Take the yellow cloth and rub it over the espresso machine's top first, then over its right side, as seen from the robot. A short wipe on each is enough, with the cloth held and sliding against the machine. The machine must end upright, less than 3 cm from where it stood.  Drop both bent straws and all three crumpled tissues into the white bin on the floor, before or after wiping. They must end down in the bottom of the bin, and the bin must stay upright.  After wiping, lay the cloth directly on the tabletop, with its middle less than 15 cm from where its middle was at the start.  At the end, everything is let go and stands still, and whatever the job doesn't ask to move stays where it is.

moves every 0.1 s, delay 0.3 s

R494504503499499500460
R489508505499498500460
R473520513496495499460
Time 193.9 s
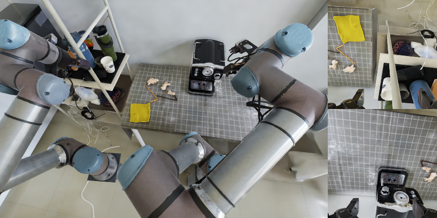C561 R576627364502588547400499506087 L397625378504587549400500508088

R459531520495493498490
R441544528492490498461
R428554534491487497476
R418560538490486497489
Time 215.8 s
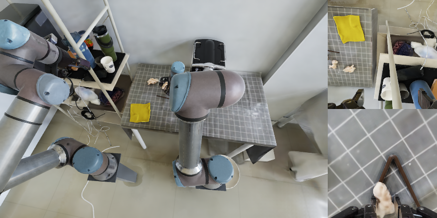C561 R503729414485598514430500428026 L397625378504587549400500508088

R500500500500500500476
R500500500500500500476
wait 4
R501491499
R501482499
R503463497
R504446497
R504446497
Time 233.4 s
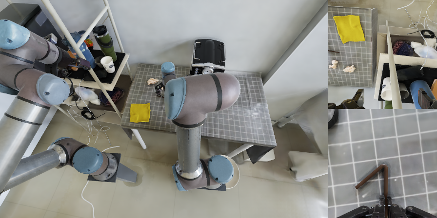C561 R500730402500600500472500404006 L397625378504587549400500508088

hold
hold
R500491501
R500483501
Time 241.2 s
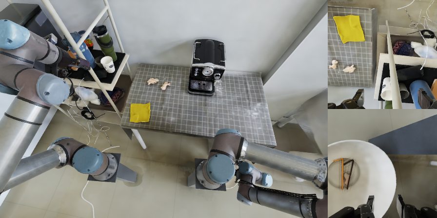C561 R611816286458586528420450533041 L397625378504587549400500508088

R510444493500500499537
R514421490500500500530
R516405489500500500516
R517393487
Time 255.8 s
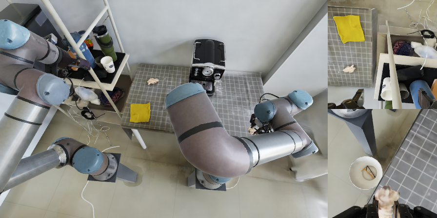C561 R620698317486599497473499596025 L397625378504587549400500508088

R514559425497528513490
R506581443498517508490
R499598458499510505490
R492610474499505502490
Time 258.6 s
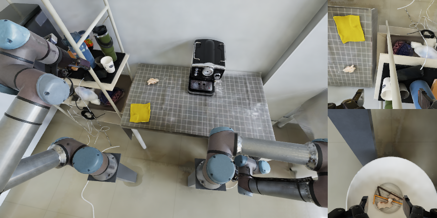C561 R616816284466594502515503599060 L397625378504587549400500508088

hold
R501492500500500500528
R502485500500500500528
R505463499500500500528
R507444499500500500528
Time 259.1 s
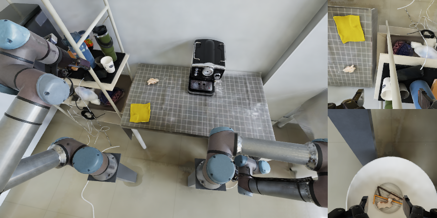C561 R616816284466594502515503599060 L397625378504587549400500508088

R510421499500500500521
R512404499500500500507
R513392500
R513385500
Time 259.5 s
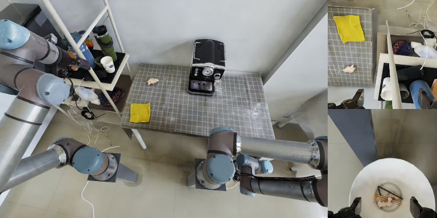C561 R617809284466594502515503599084 L397625378504587549400500508088

R512382501
R512380501
R512380501
R512380501
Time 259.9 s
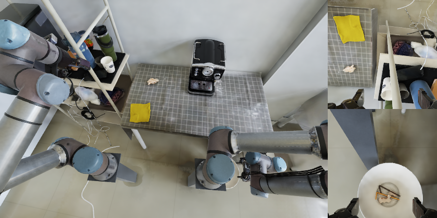C561 R621780283466594502515503599087 L397625378504587549400500508088

R512379500
R512379500
R510379505
R508379510
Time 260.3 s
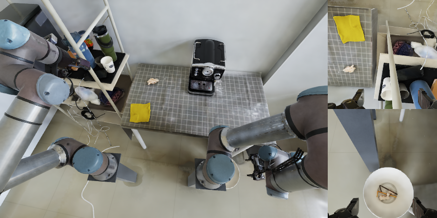C561 R625752283466594502515503599087 L397625378504587549400500508088

R502389522501498500500
R497399532501495499500
R492419539503484497500
R489437542505473495500
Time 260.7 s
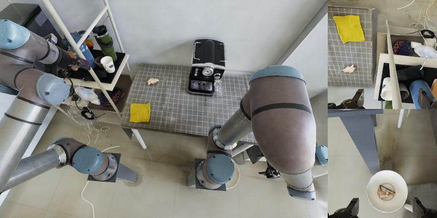C561 R628727284466594502515503599087 L397625378504587549400500508088

R486454546507463493500
R484466548508456491500
R481475553508453491500
R479482558508451490500
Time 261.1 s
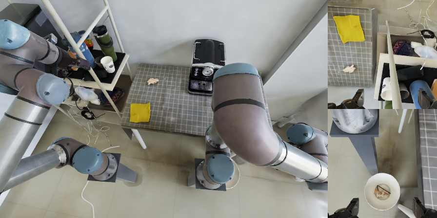C561 R626705293468595500500501600087 L397625378504587549400500508088

R475488563508451490500
R473493566508451490500
R468496568508451490500
R465498568508451490500
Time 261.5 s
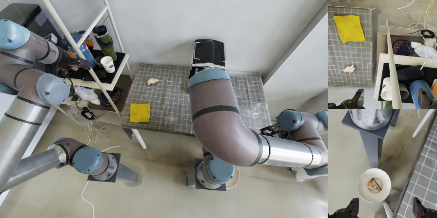C561 R622699306477597495462496592087 L397625378504587549400500508088

R459499567508450491500
R455500566508450491500
R449500563508450491500
R444500561508450491500
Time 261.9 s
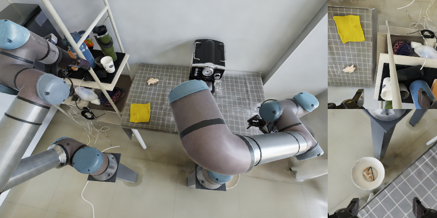C561 R615698322488599494428495569087 L397625378504587549400500508088

R432500562507454493500
R421500563505458495500
R409500561504462497500
R401500559502465498500
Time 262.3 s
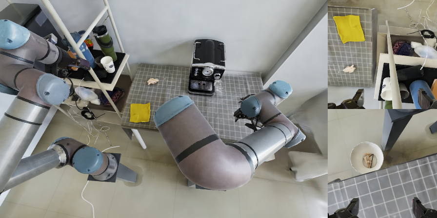C561 R602698337497600497406498533087 L397625378504587549400500508088

R394500554501468499500
R390500551501470500500
R387500546500471500500
R385500542500472500500
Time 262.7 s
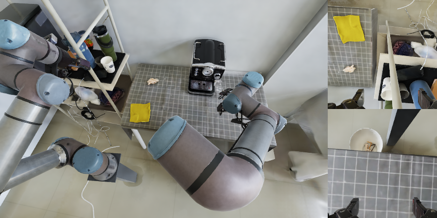C561 R584698351500600500400500505087 L397625378504587549400500508088

R384500540500473500500
R383500538500473500500
R383500538500473500500
R383500537500473500500
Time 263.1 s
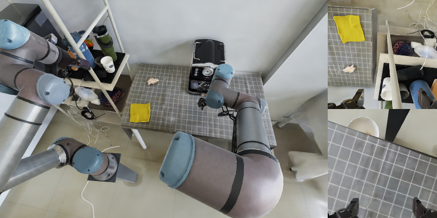C561 R554698364500600500402500478087 L397625378504587549400500508088

R382500537500473500500
R382500537500473500500
R382500537500474500500
R382501538500474500500
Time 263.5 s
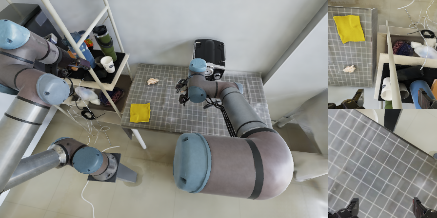C561 R527698373500600500410500457087 L397625378504587549400500508088

R385502543500473500500
R389503548500471500500
R402506561500470500500
R414508573500469500500
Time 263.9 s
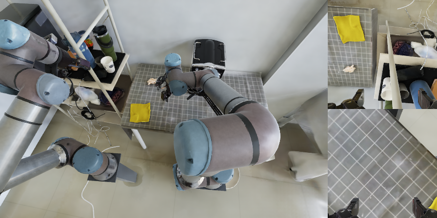C561 R499698383500600500421500438087 L397625378504587549400500508088

R436511588500468500500
R455514599500468500500
R476516606500470500500
R493517609500471500500
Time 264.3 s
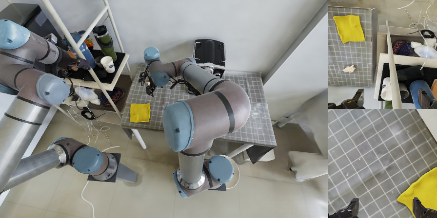C561 R476699398500600500439500420087 L397625378504587549400500508088

R504517601500475500500
R510515590499478500500
R510512570499484500500
R509510552499488500500
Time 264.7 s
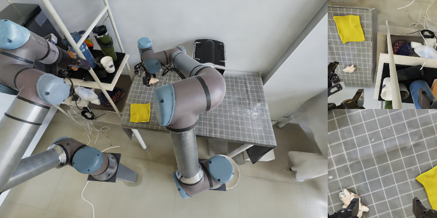C561 R470702420500600500459500409087 L397625378504587549400500508088

R506507533500493500500
R503504519500496500500
R502503510
R501502505
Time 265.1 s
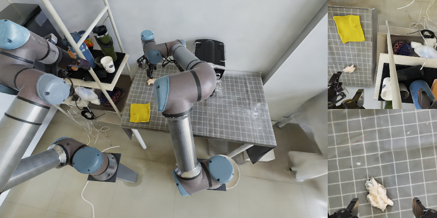C561 R472705439500600500473500404087 L397625378504587549400500508088

R500501502
hold
hold
hold
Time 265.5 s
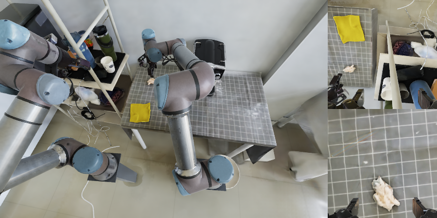C561 R473705442500600500475500403087 L397625378504587549400500508088

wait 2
R498506501500496500494
R496513501500493500494
R492530503500487500494
R489546504500481500490
R490557503500484500500
